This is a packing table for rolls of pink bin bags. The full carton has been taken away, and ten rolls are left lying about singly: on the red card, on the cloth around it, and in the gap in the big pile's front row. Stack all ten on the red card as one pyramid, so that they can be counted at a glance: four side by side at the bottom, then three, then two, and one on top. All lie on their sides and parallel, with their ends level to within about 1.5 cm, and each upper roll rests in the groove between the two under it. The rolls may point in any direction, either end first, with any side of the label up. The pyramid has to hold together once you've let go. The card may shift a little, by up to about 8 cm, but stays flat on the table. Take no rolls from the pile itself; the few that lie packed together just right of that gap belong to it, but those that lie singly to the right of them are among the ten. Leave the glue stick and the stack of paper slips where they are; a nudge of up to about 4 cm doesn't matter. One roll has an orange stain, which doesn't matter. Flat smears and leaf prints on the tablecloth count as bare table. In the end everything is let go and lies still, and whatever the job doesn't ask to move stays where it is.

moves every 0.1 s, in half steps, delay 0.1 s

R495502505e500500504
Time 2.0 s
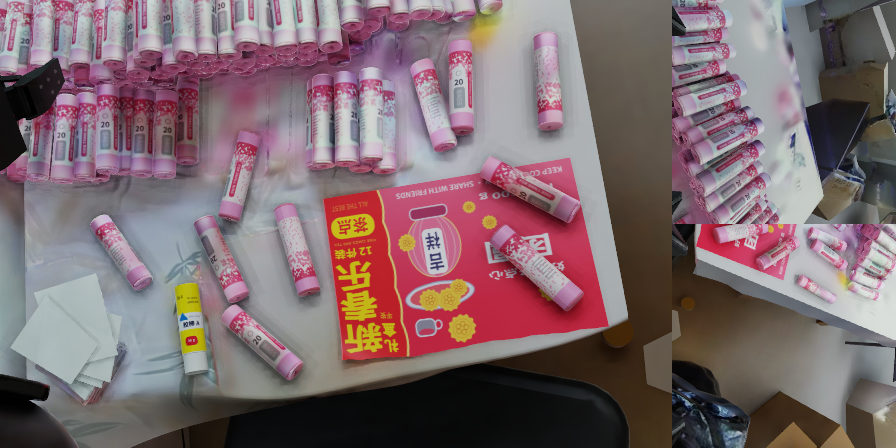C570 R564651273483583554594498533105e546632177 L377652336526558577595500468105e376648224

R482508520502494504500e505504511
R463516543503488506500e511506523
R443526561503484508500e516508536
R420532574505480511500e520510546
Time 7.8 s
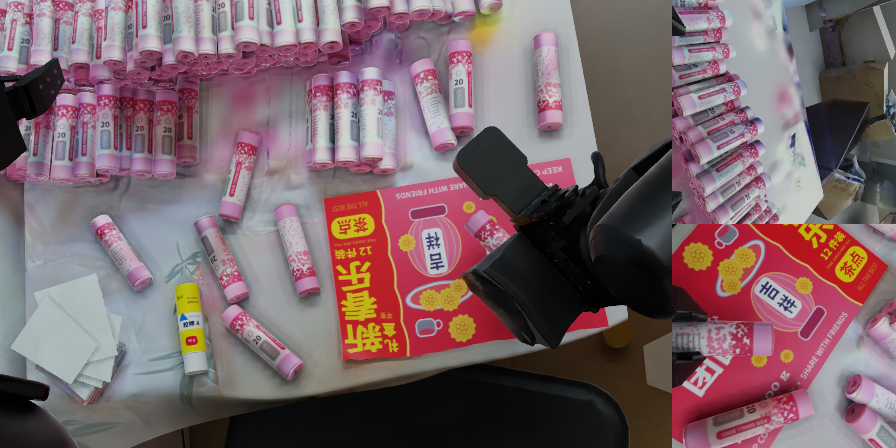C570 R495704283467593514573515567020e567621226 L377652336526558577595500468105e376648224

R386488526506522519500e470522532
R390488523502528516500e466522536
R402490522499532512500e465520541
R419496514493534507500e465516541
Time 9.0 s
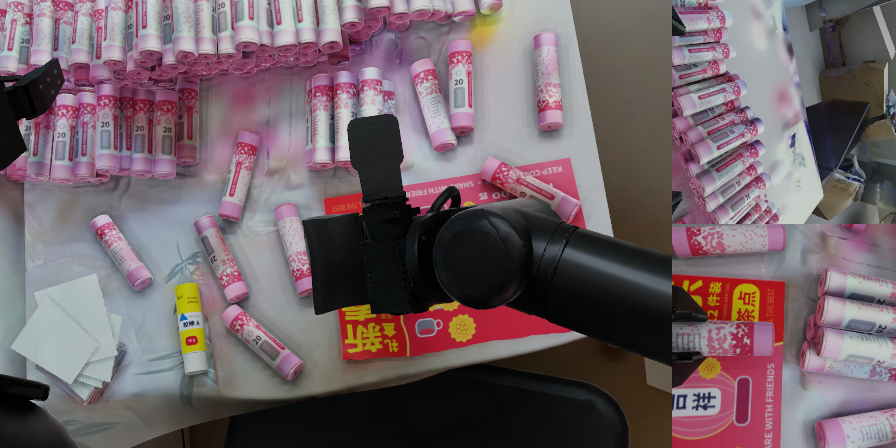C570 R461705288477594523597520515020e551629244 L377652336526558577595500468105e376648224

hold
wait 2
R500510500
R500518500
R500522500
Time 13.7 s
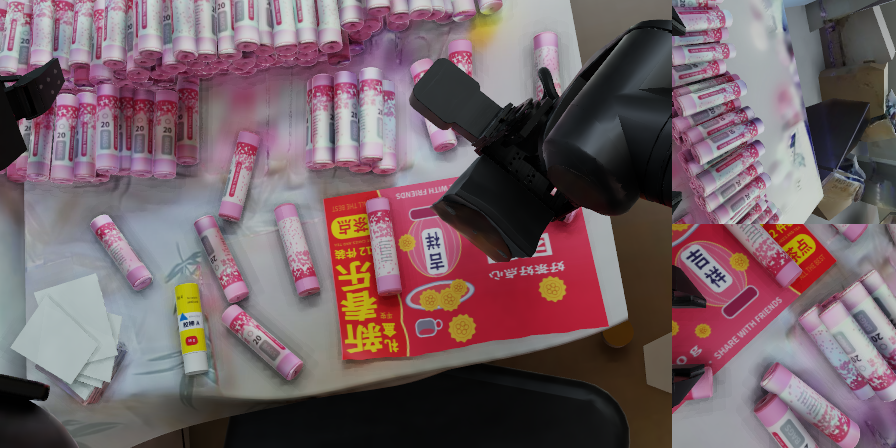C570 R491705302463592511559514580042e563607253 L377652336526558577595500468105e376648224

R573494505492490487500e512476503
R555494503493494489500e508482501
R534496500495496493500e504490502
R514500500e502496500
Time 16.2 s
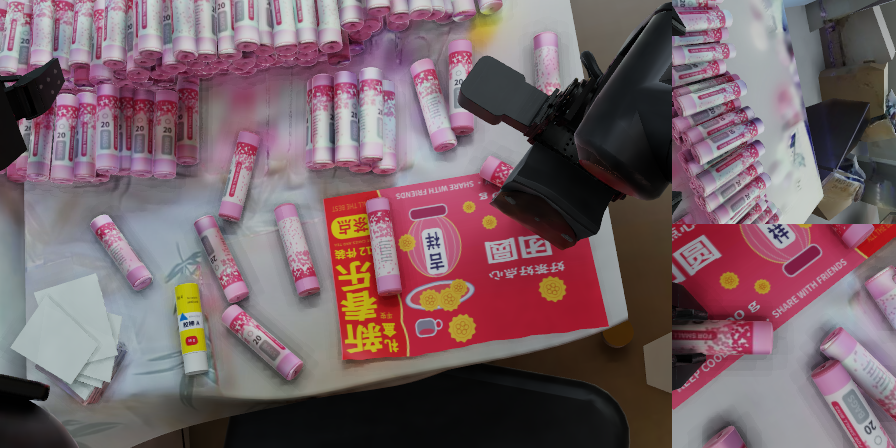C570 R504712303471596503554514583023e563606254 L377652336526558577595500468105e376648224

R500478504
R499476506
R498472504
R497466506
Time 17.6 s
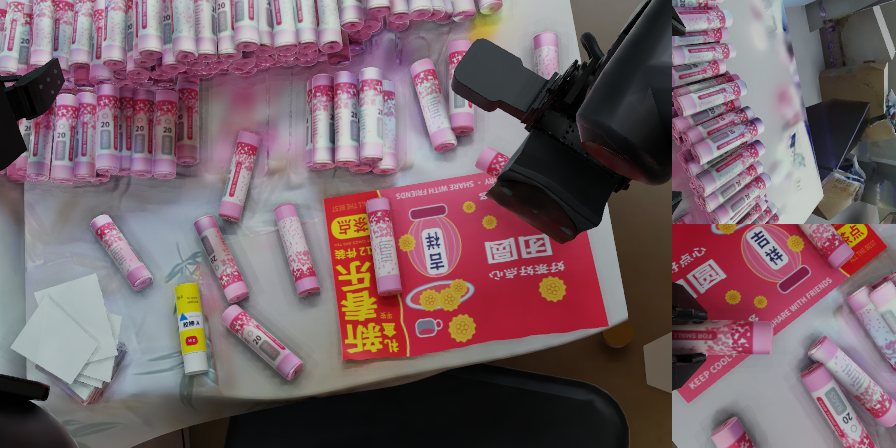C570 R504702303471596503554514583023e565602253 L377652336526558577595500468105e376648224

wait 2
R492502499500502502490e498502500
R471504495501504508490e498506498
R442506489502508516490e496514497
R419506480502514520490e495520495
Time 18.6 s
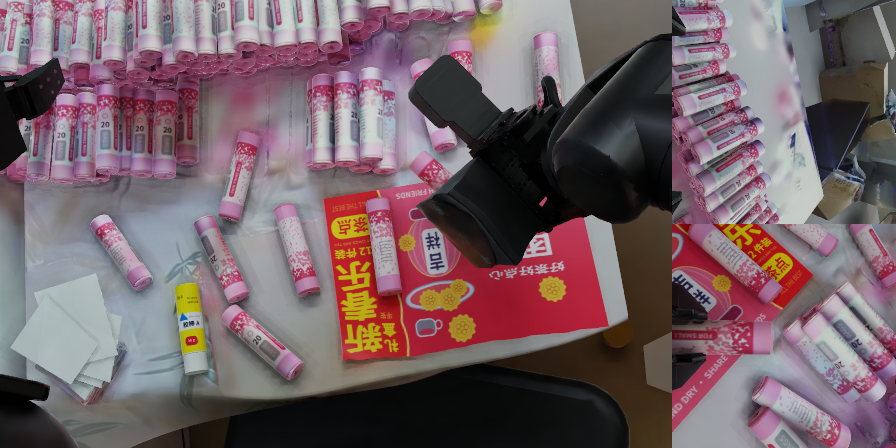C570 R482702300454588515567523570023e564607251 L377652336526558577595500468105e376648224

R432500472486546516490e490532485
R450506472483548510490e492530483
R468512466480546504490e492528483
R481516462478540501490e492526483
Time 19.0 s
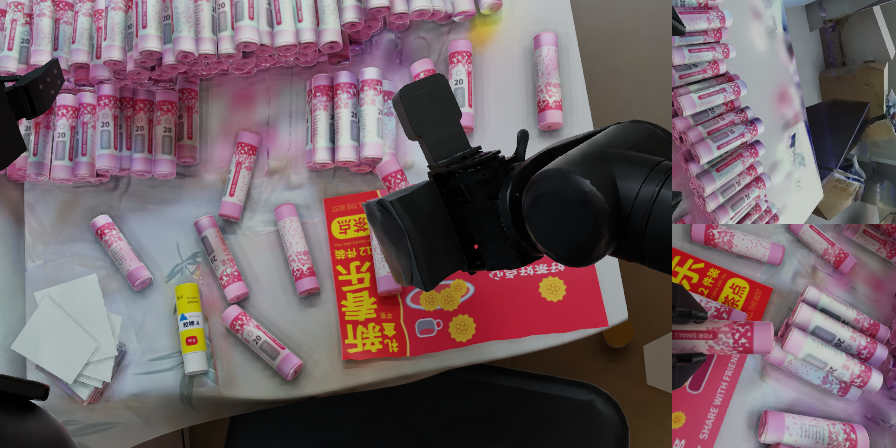C570 R470701296454586523585535540023e562613249 L377652336526558577595500468105e376648224

R489518461478534499490e492522487
R494516468481526496490e495518489
R497512478488514497490e495512493
R497504488496504500490e498504496
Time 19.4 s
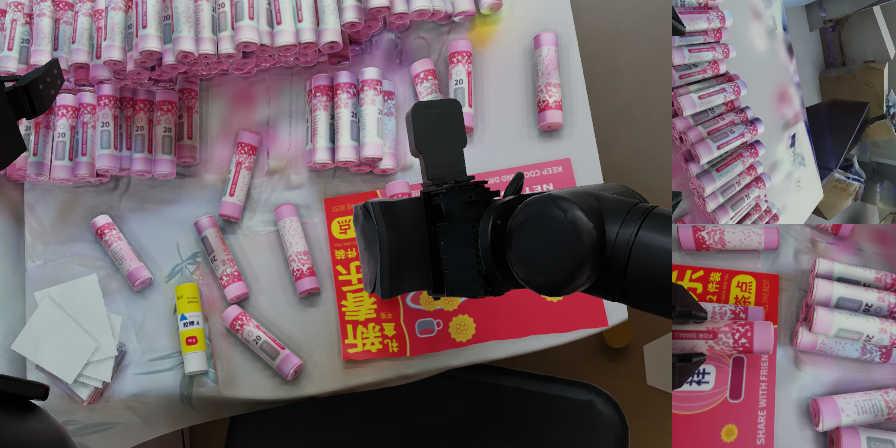C570 R469705289460589521592537515023e561617246 L377652336526558577595500468105e376648224

hold
hold
hold
hold
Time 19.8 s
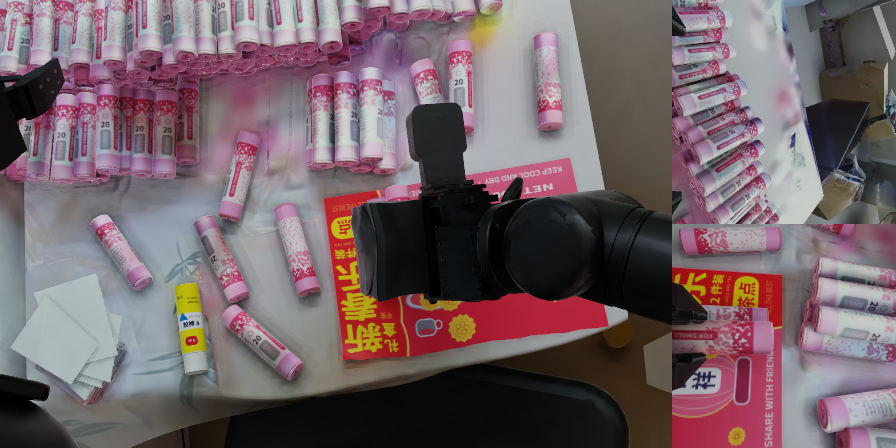C570 R468705289460590520592537514023e561618246 L377652336526558577595500468105e376648224

R500512498
R502518500
R502522498
R498520498
R494518497
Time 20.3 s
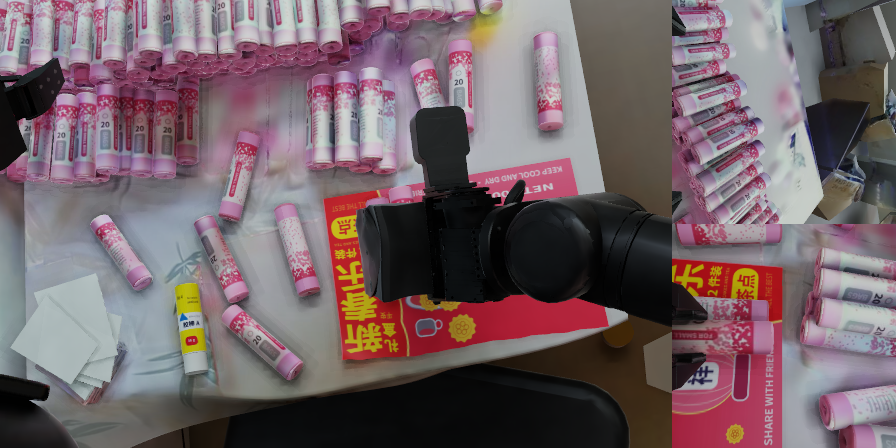C570 R469708289461590521592537514023e560618246 L377652336526558577595500468105e376648224

R494510497
R496506497
R498506498
R498504496498500500514
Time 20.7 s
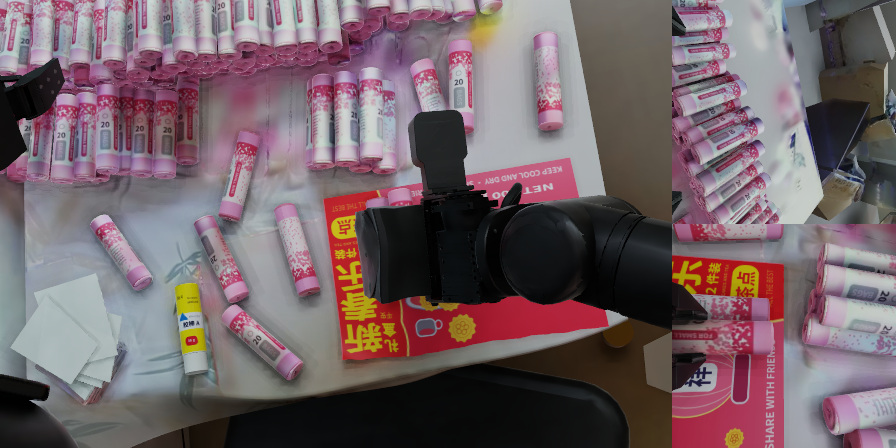C570 R468709289461590521592537514023e559619246 L377652336526558577595500468105e376648224

R498502496498500500512
R498498498500500500511
R500496498
R500488498
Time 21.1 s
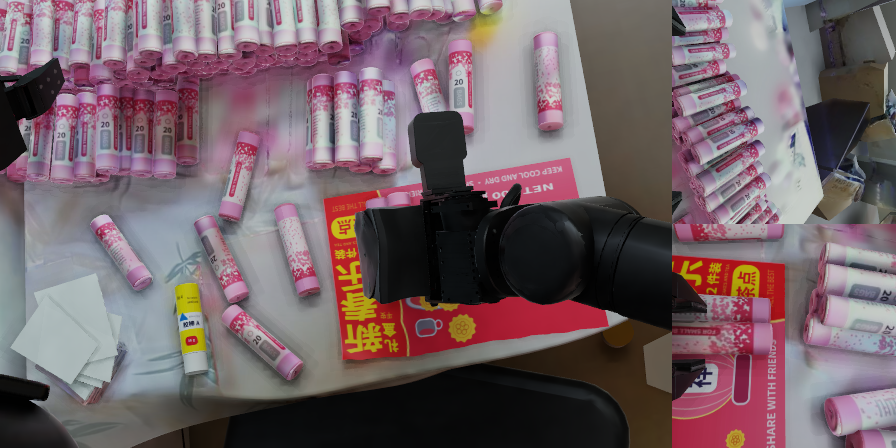C570 R468709289461590520592537514035e559619246 L377652336526558577595500468105e376648224

R504480500
R504472503
R505470505
R500480504
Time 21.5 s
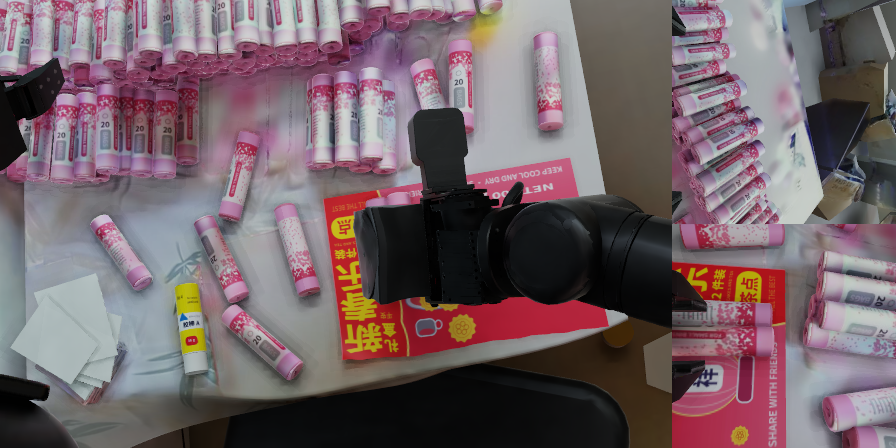C570 R468706288461590520592537514036e561618246 L377652336526558577595500468105e376648224

R498492502
hold
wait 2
R502500516502500498500e497502504
R509504557505500493500e482508514
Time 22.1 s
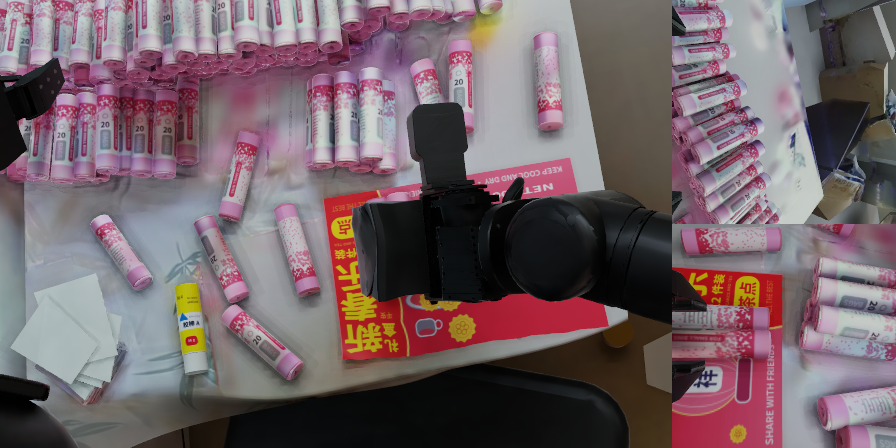C570 R469704289461590520592537514036e560617246 L377652336526558577595500468105e376648224

R520504612512504486500e465516526
R533500653516508480500e450522536
R540496662512512480500e439524542
R547494652504518481500e432522540
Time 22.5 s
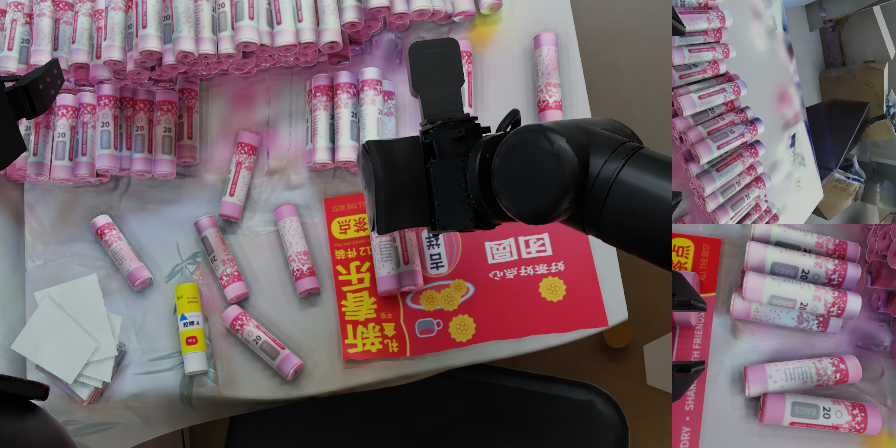C570 R474705311472592528596525514036e553620252 L377652336526558577595500468105e376648224

R549496625498520484500e434518536
R541500590493518491500e439514530
R531504555491516493500e452510522
R518504528494510497500e469506514
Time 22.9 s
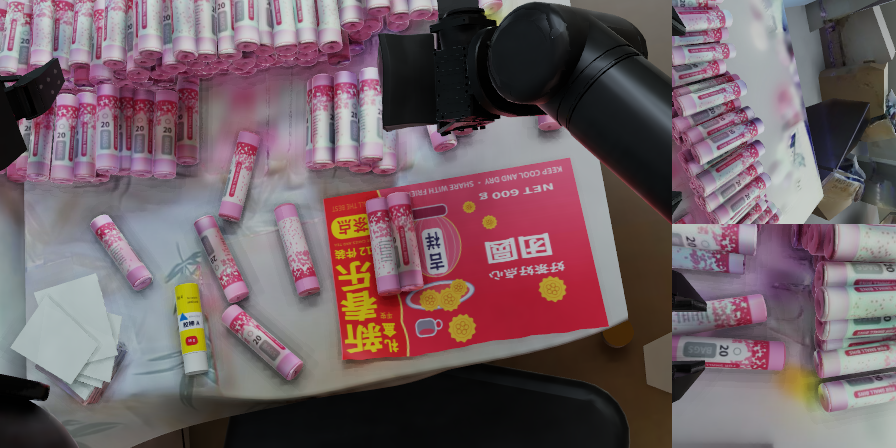C570 R483705333485595528599515503036e542624258 L377652336526558577595500468105e376648224

R505502509e487504506
hold
hold
R500504498
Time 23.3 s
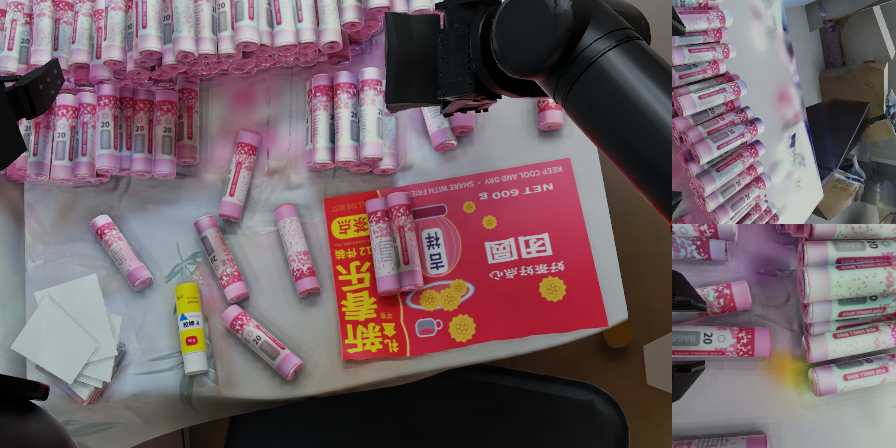C570 R484705335487596526599514499036e538624260 L377652336526558577595500468105e376648224

hold
hold
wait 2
R501506510
R502512520
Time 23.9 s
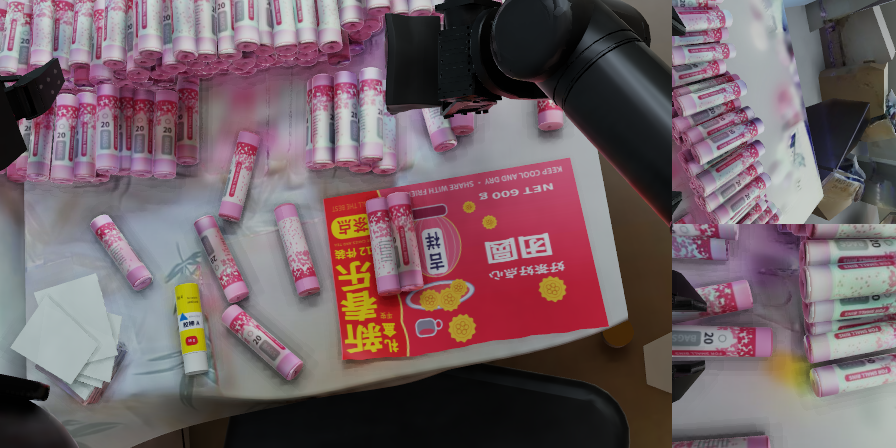C570 R484706336487596526599514499036e538624260 L377652336526558577595500468105e376648224

R505514526
R507514523
R504518520
R502522518
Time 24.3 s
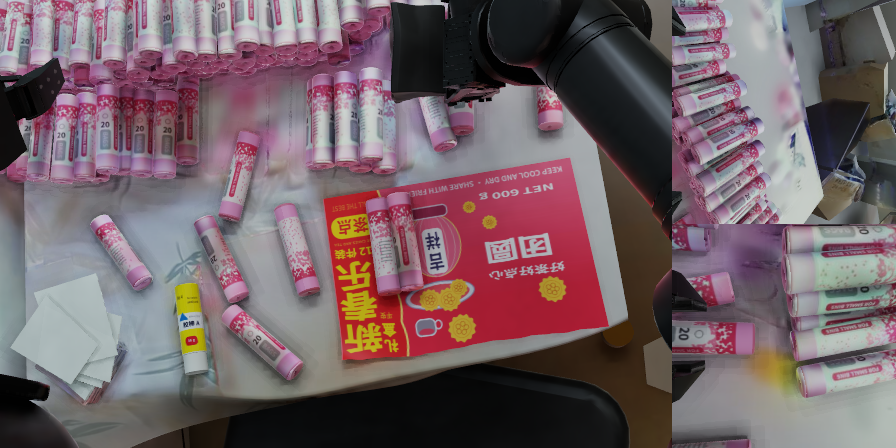C570 R485709340486595526599514499036e534623263 L377652336526558577595500468105e376648224

R501518512
R503512508
R502512504
R498508500500500500478
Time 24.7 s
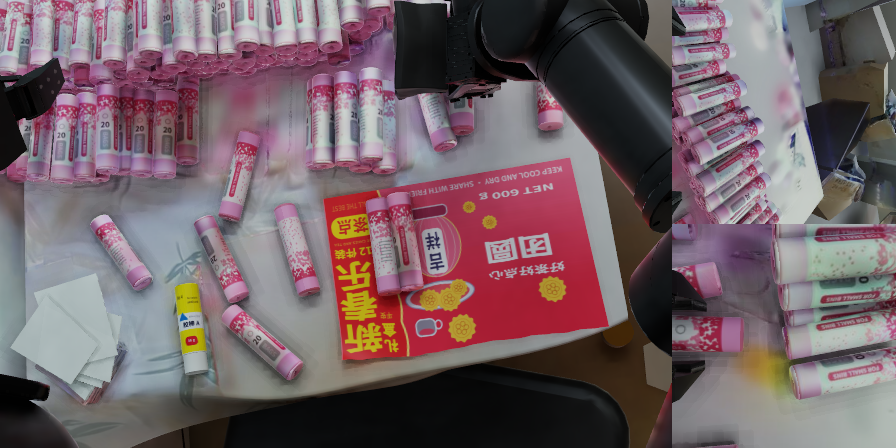C570 R485712342486596526599514499036e531623265 L377652336526558577595500468105e376648224

R494502501500500500478
R496498500500500500485
R498498500500500498495
R500486502
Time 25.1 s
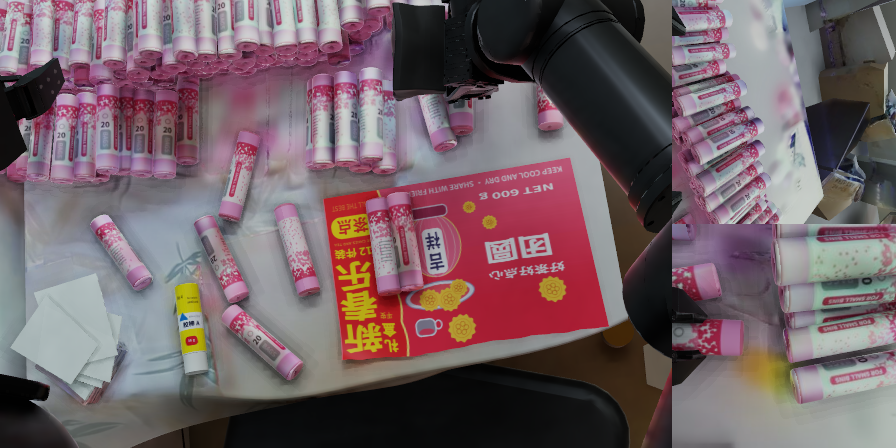C570 R485713342487596526599514499018e530623265 L377652336526558577595500468105e376648224

R498474500
R500468504
R500468504500500502506
R500468500
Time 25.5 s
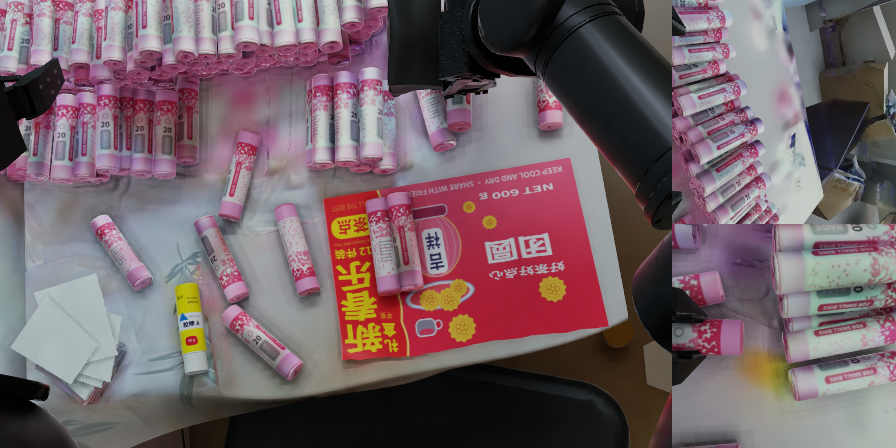C570 R484709341487596525599513499018e532622265 L377652336526558577595500468105e376648224

R500468498
R499470494
R499472490
R497470492
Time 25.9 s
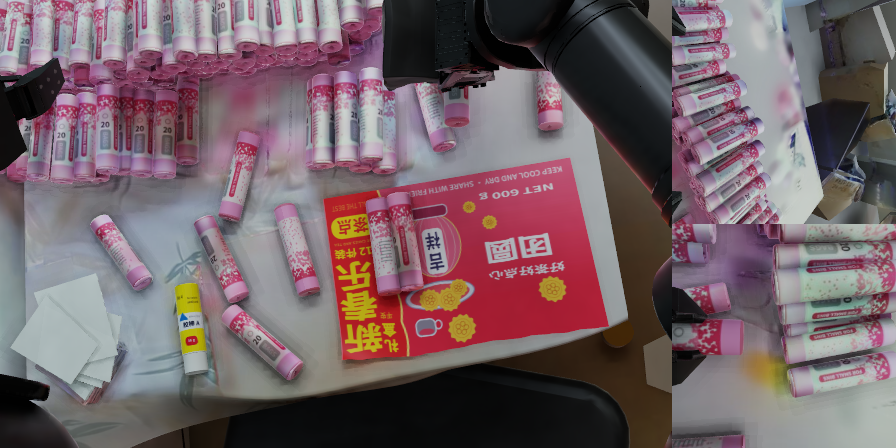C570 R484703341487596525599514499018e535622264 L377652336526558577595500468105e376648224

R497474494
R499474494
R499472492
R499470492
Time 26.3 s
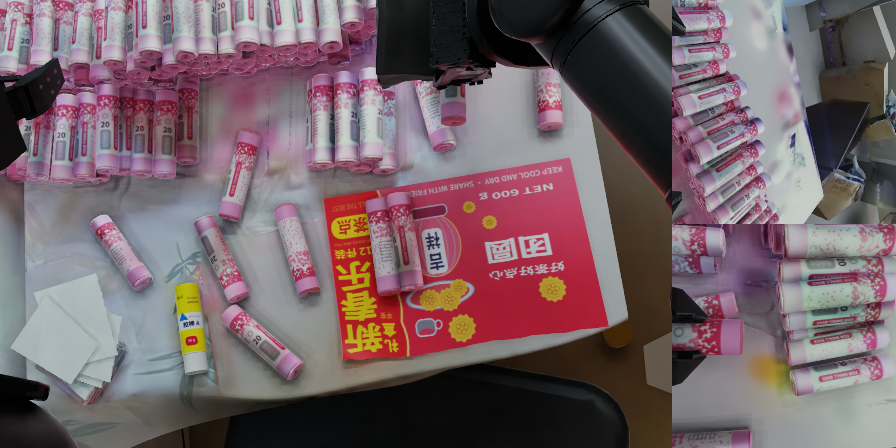C570 R484697339487596525599514499018e538622263 L377652336526558577595500468105e376648224

R497470492
R499472492
R499476492
R499474492
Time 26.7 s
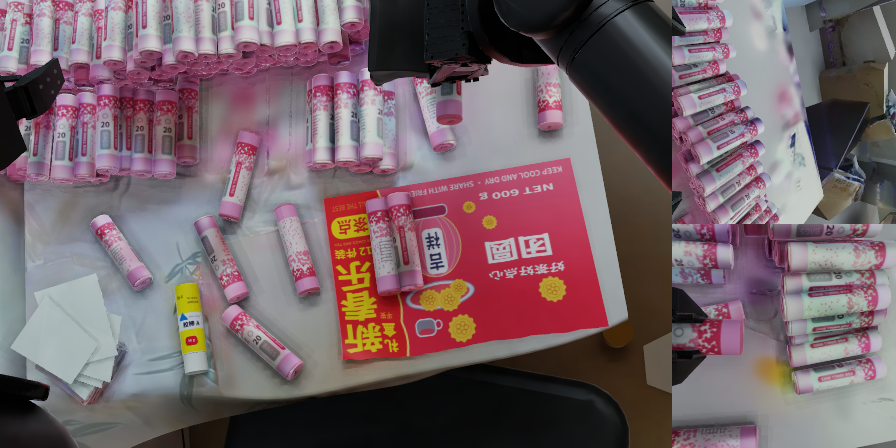C570 R483692337487596526599514499018e540622262 L377652336526558577595500468105e376648224

R499472492
R497470494
R499472492
R499470492
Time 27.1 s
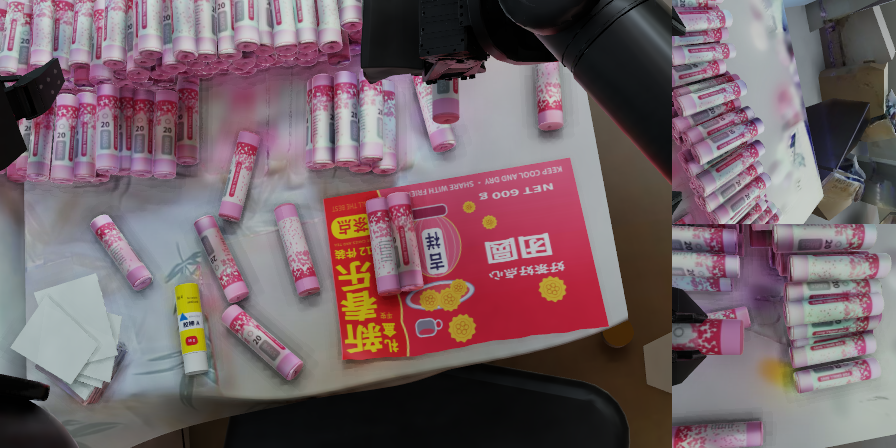C570 R483686336487596525599514499018e542621261 L377652336526558577595500468105e376648224

R499474494
R500486498
R502496500
hold
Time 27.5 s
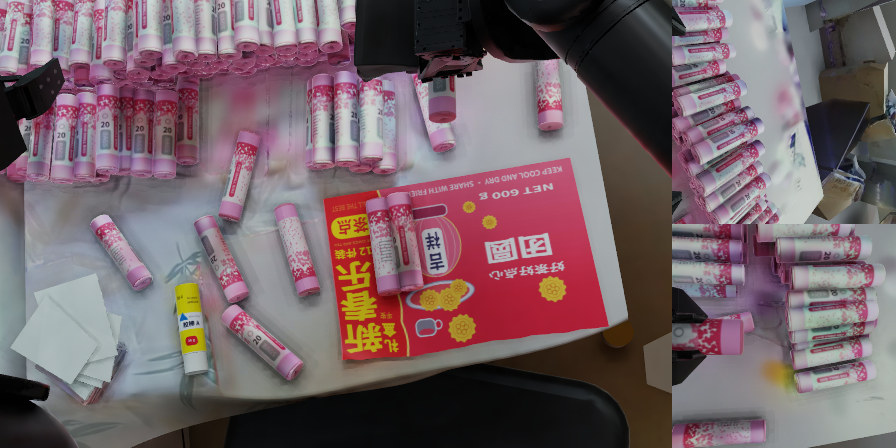C570 R483682335486596526599514500018e543621260 L377652336526558577595500468105e376648224

hold
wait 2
R497506494e505502495
R493526475502496504500e518502484
R483554444503492508500e537504469
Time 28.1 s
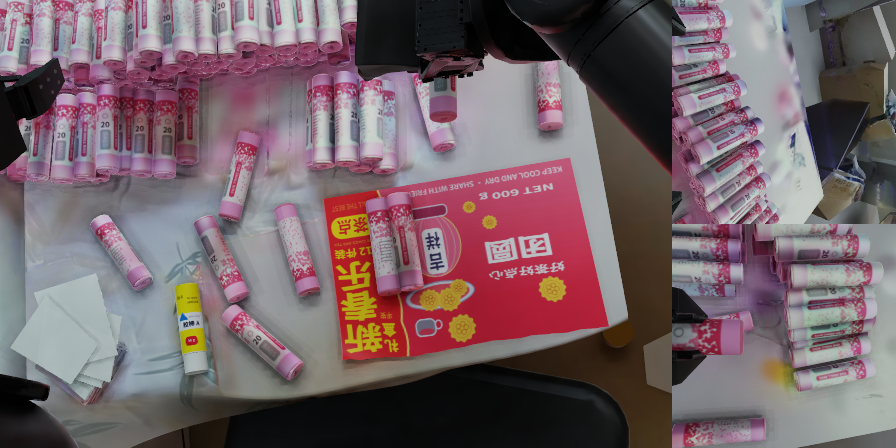C570 R482683334485595527599515499018e544621259 L377652336526558577595500468105e376648224

R481578410499488510500e549502458
R475588380498482514500e554500449
R475584360496482519500e556496445
R474570354492484521500e552492447
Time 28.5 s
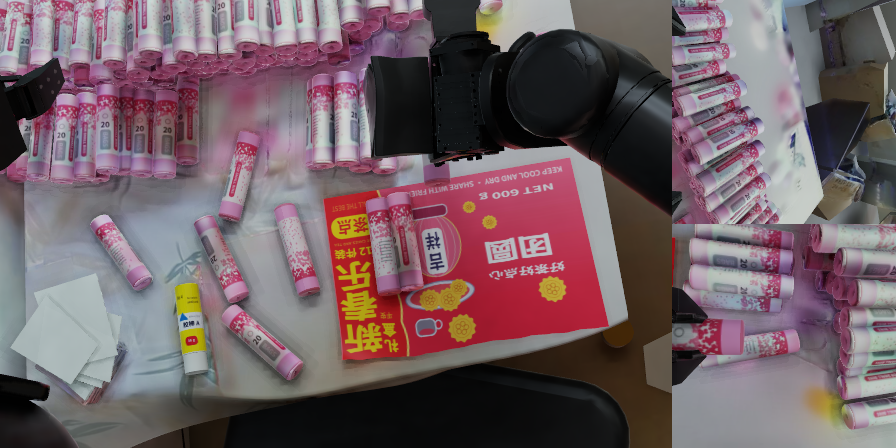C570 R477696317472592527596526508018e553621251 L377652336526558577595500468105e376648224

R480552371492486517500e539492457
R489530413493492511500e525494473
R495512460497496504500e511498489
R499504490
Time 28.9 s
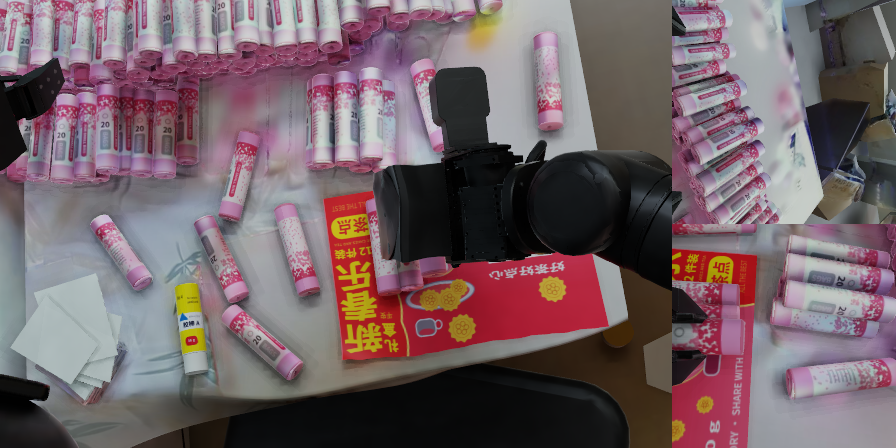C570 R474705297461590520592537513018e561620244 L377652336526558577595500468105e376648224

hold
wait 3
R500510498
R500518498
R500522496
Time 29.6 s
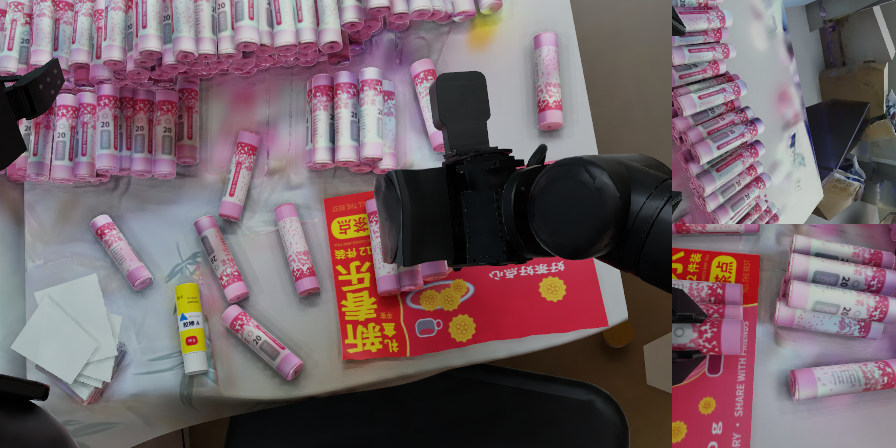C570 R474706296460589520592538514018e560620244 L377652336526558577595500468105e376648224

R498520496
R496516497
R496510497
R498506498
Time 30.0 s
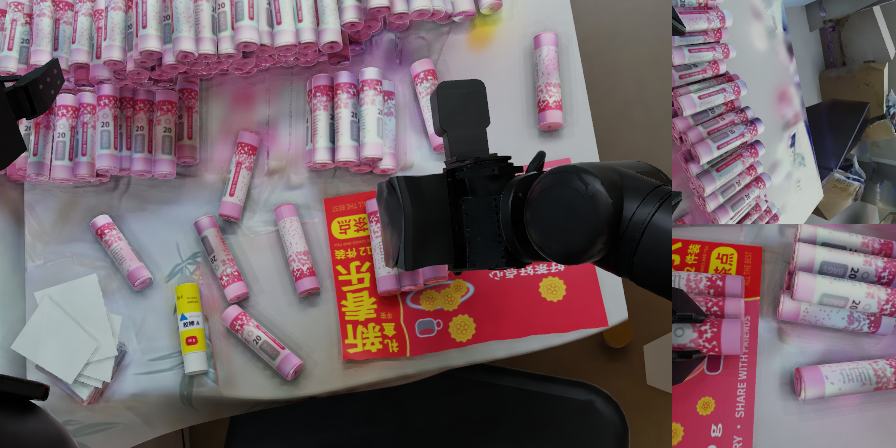C570 R473709296460590520592537514018e559621244 L377652336526558577595500468105e376648224

R498506500
R498504498500500500517
R498502498500500500517
R498498498500500500516
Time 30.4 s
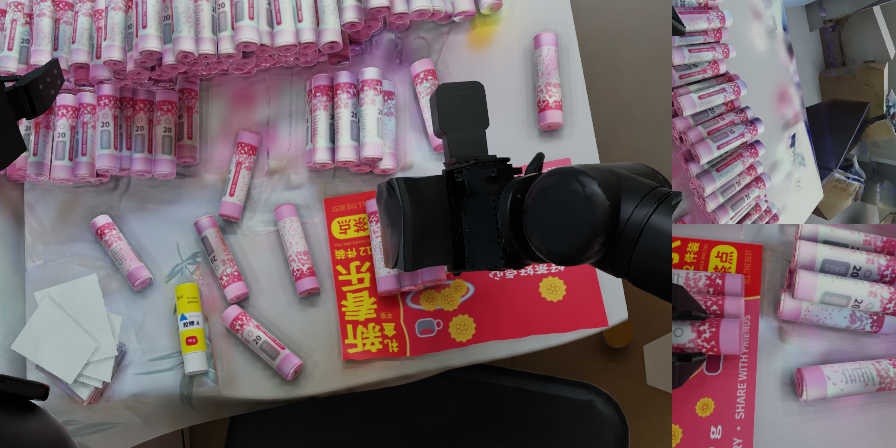C570 R473710296460590520592537514027e559621244 L377652336526558577595500468105e376648224

R498494498500500500507
R500486500500500500508
R504480502500500500505
R507472505
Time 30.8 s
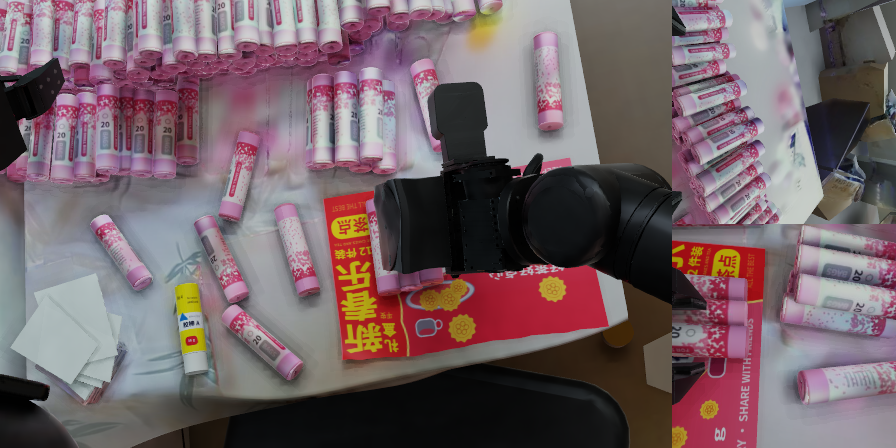C570 R473708295460590520592538514040e559621244 L377652336526558577595500468105e376648224

R507470505
R503480506
R500492504
hold
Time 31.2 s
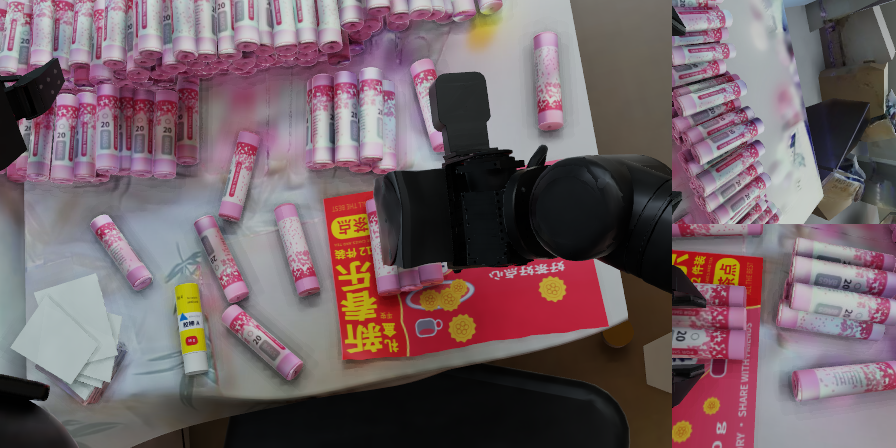C570 R474704296460590520592538514042e561619244 L377652336526558577595500468105e376648224

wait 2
R500498514502500498500e495502505
R502502550507496493500e476510521
R501504595512492486500e452518540
R503502627514492482500e432522553
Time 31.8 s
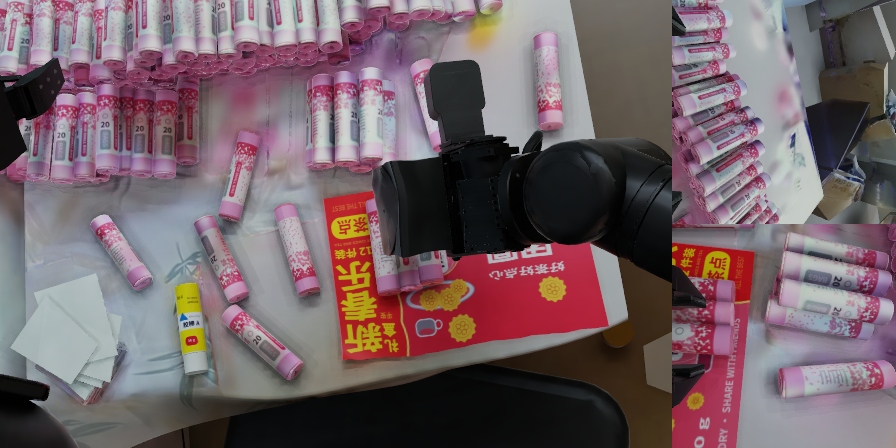C570 R474705301463591521593533518042e558621246 L377652336526558577595500468105e376648224

R506498632510494481500e419520560
R508496618504498479500e416514558
R507496590500500482500e419508550
R501498558497500488500e434504538
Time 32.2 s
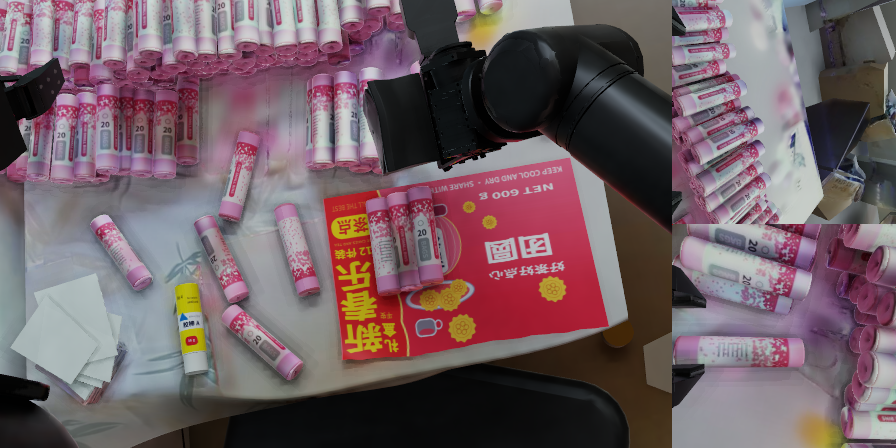C570 R476706324476594524595518524042e543624257 L377652336526558577595500468105e376648224

R500500530495500493500e456502523
R497498512e479500511
R498498504
hold
